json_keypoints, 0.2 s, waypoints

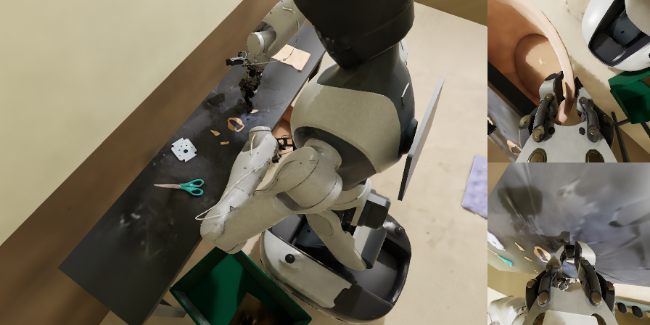R 404 -146 33, 17 25 -95, -39 -87 -30, 16. L 170 -25 -60, -11 -48 -87, -57 75 -34, 15. Camera -25 559 996, 25 -40 -88, -85 -53 0
{"right": {"points": [384.3, -175.4, 147.2, 411.4, -129.6, 38.1, 397.3, -161.4, 27.4]}, "left": {"points": [183.5, 33.5, 44.3, 159.9, -11.6, -65.8, 179.8, -37.7, -53.9]}}

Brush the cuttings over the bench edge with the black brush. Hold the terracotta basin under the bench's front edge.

{"right": {"points": [348.1, -179.8, 147.1, 371.5, -141.4, 35.4, 363.7, -158.8, 29.6]}, "left": {"points": [183.4, 33.8, 44.1, 164.0, -17.0, -63.4, 175.4, -31.9, -56.5]}}
